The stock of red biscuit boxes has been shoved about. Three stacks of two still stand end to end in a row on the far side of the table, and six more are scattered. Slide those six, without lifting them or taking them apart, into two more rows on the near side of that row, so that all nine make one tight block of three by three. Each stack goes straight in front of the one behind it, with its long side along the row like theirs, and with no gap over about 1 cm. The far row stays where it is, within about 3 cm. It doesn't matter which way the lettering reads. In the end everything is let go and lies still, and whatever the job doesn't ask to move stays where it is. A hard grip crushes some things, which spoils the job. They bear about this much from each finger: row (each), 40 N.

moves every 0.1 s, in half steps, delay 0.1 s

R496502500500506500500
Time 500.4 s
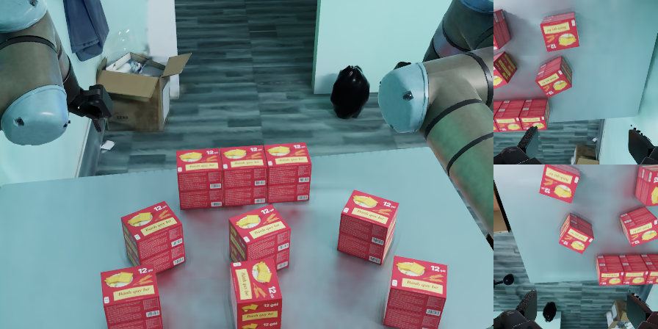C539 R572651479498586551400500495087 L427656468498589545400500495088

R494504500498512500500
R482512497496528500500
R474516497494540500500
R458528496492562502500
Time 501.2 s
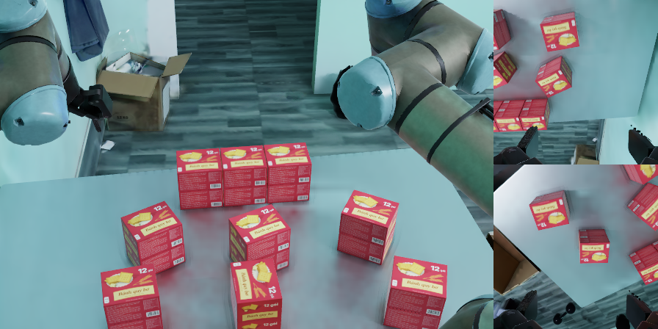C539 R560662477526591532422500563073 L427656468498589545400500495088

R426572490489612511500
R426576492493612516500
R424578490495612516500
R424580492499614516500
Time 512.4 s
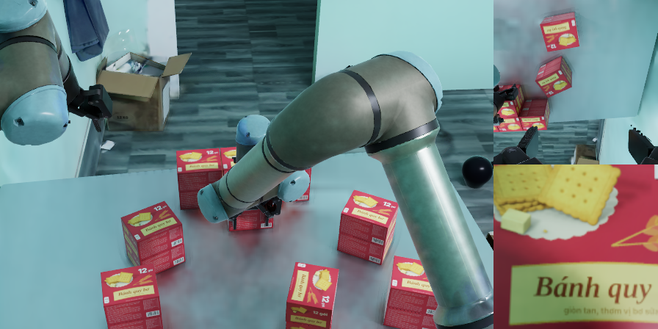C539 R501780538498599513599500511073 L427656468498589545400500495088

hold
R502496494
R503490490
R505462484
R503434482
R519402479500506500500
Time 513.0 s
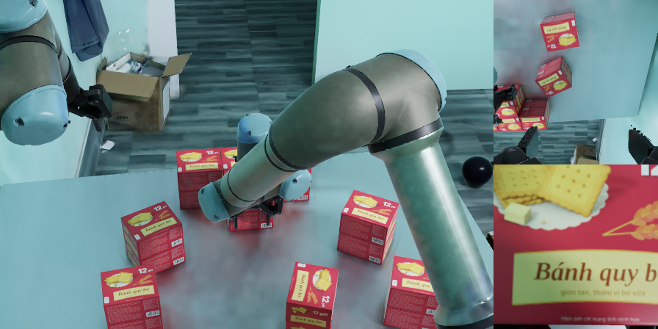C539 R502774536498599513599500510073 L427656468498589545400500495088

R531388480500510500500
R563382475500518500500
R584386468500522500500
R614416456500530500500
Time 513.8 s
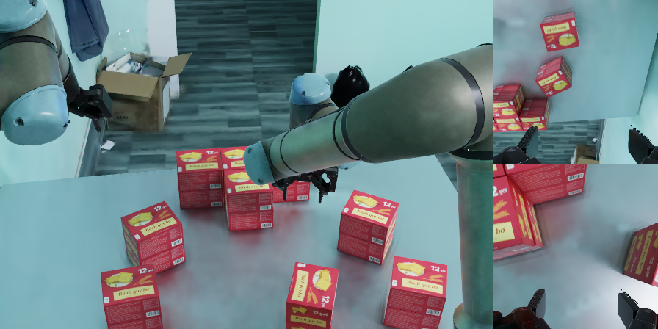C539 R537747521503599513597500477073 L427656468498589545400500495088

R629512451500534500500
R602516461500528500500
R584514468500522500500
R551508479500514500500
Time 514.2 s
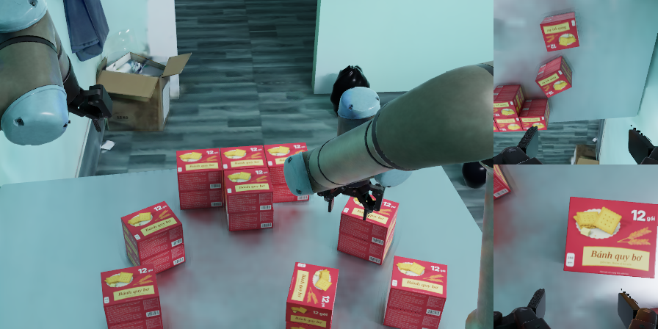C539 R558749514505599512591500459073 L427656468498589545400500495088

R533504486500510500500
R512502495
R506500498
hold
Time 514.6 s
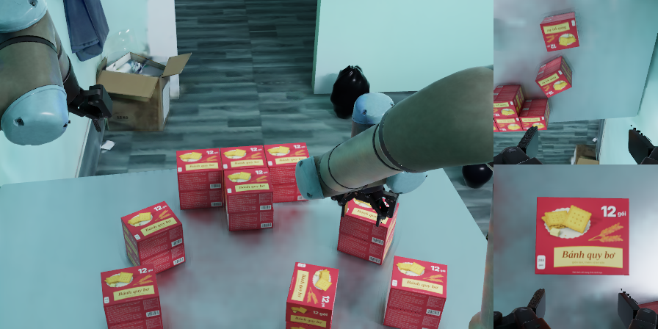C539 R562750512506599511590500455073 L427656468498589545400500495088

hold
R500518498
R500534498
R502578498
R502608500
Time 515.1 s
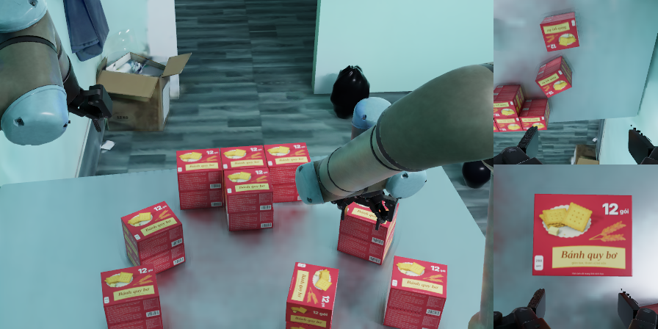C539 R562755512506599512589500455073 L427656468498589545400500495088

R502618498
R500604498
R502576500
R502560504
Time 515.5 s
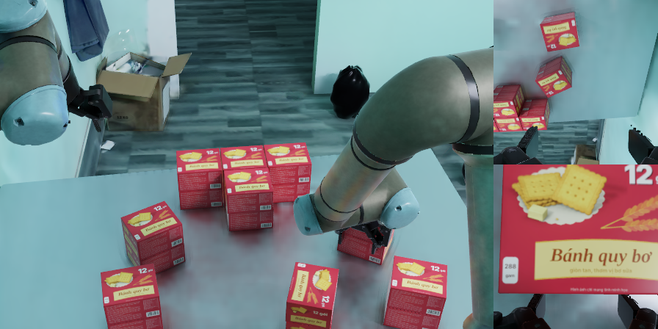C539 R562775512506599512589500455073 L427656468498589545400500495088

R509532515500496500500
R515518523500494500500
R526504531500478500500
R534504534500464500500
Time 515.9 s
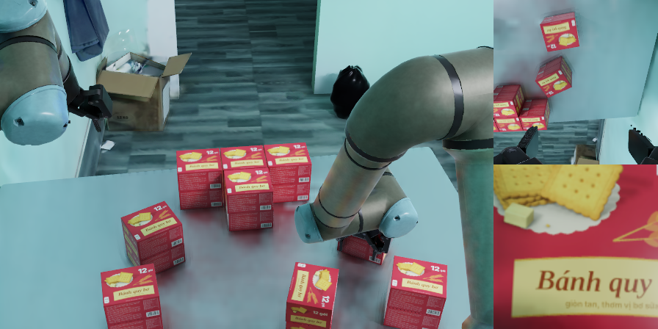C539 R564779516505599512591500460073 L427656468498589545400500495088

R545500550500446500500
R549500563500438500500
R538500584500448500500
R525502595500460500500
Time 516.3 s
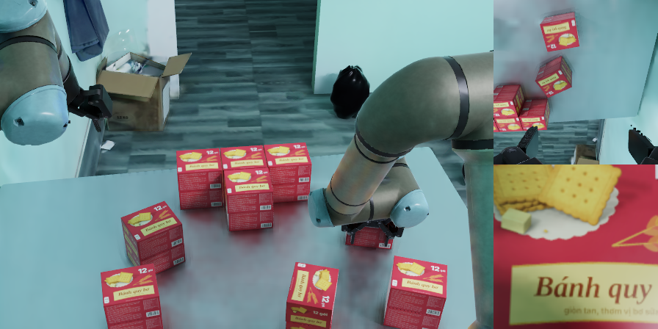C539 R573779527501599513600500494073 L427656468498589545400500495088

R505502592500488500500
R496502578500506500500
R491502550500518500500
R492500536500514500500
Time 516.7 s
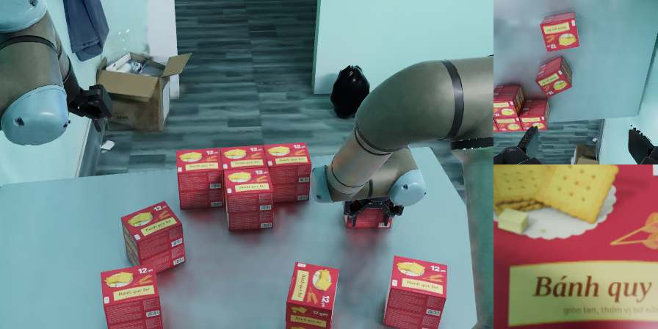C539 R573779542501599513600500495073 L427656468498589545400500495088

R495500514500508500500
R496500508
hold
hold
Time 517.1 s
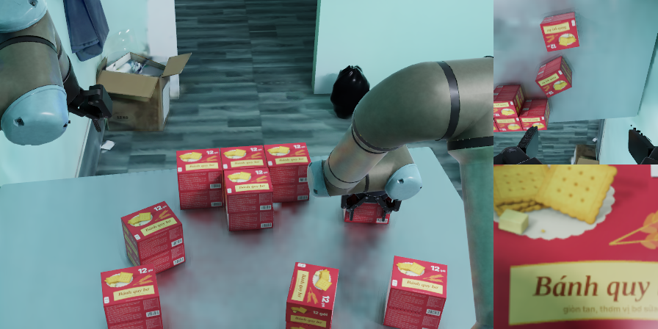C539 R573779543501599513600500492073 L427656468498589545400500495088

R498498494
R497494490
R497464484
R497434484
R499404488
R498396494
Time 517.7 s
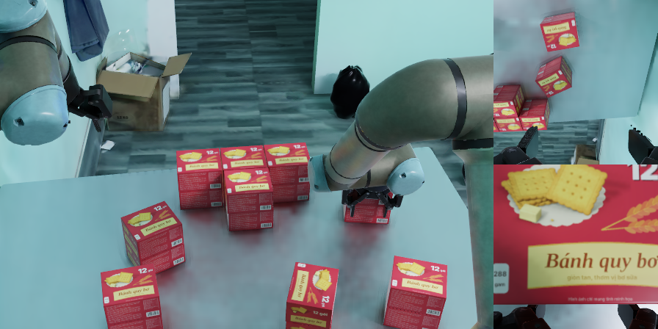C539 R572770540501599513600500492073 L427656468498589545400500495088

R500394500500498500488
R500400502500496500488
R506428506500484500489
R509450511500474500500
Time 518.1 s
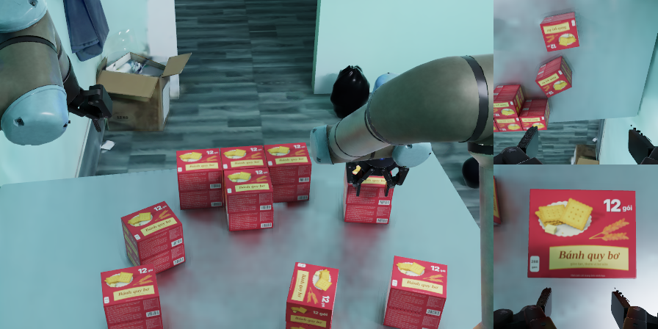C539 R572752541501599513600500495061 L427656468498589545400500495088

R521476517500454500500
R527484521502438500500
R541492528500416502500
R544494530500402500500
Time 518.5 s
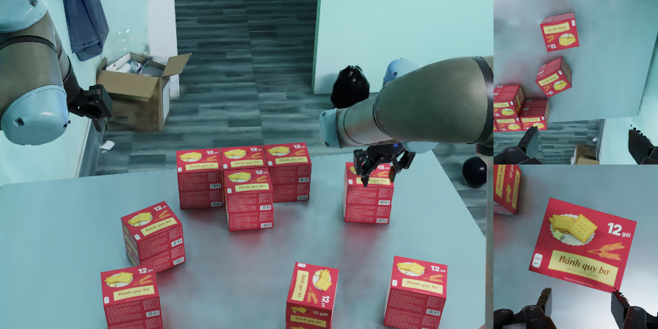C539 R577749544496599513595500532061 L427656468498589545400500495088

R550498535500390500500
R550502535500388500500
R548506535500394500500
R544506530500404500500
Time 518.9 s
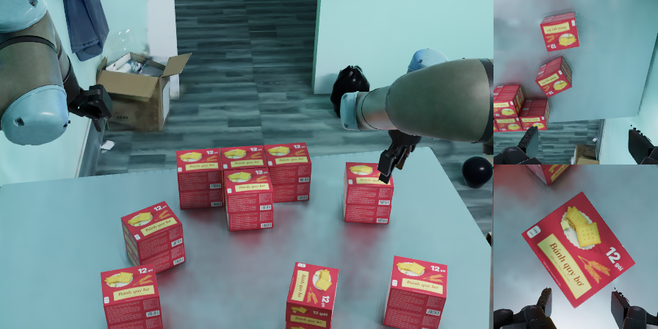C539 R586749551489599507551500586061 L427656468498589545400500495088

R535508524500424500500
R529506520498438500500
R517504511500460500500
R512502507500474500500
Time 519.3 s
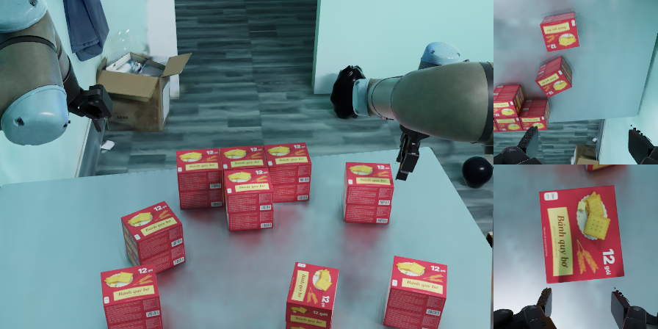C539 R592750555487599501511500599061 L427656468498589545400500495088

R506502502500490500500
hold
hold
hold
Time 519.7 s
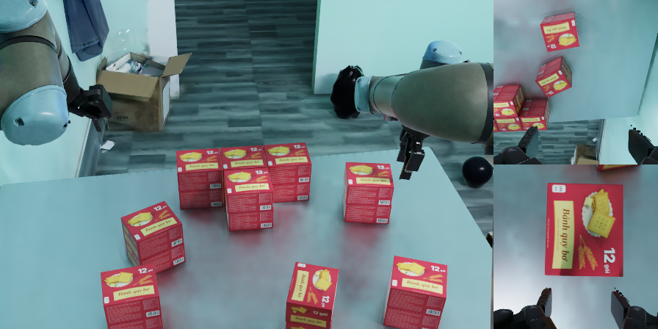C539 R592750555487599501506500600061 L427656468498589545400500495088

hold
R502518500
R502536498
R502578498
R502610496
R502618498
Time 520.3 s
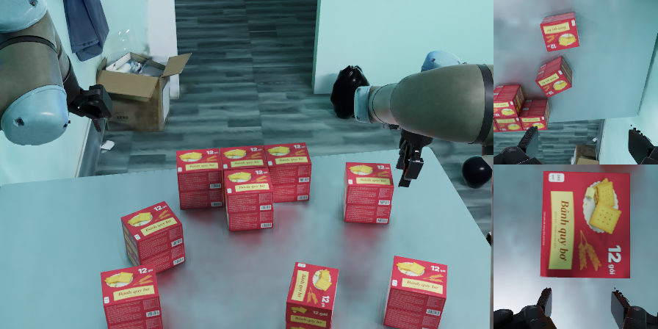C539 R593762555487599501506500600061 L427656468498589545400500495088

R500604498
R496576498
R492560498
R480532501
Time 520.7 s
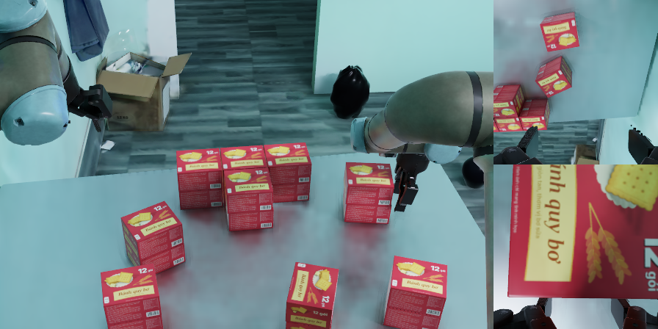C539 R593777555487599501506500600061 L427656468498589545400500495088

R470518504500496500500
R458504508500488500500
R451504509500482502500
R455500510500482502500
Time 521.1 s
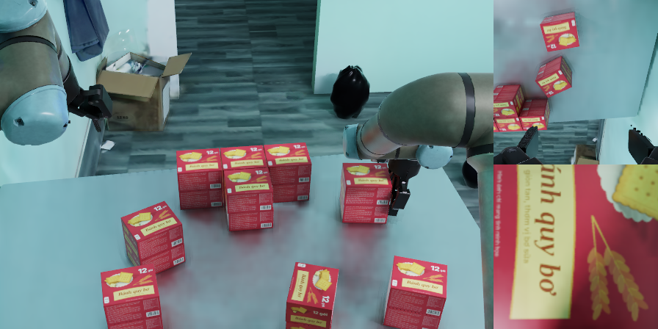C539 R586779556487599500500500600061 L427656468498589545400500495088

R466500508500486500500
R482500505500492500500
R490502501
R498500500
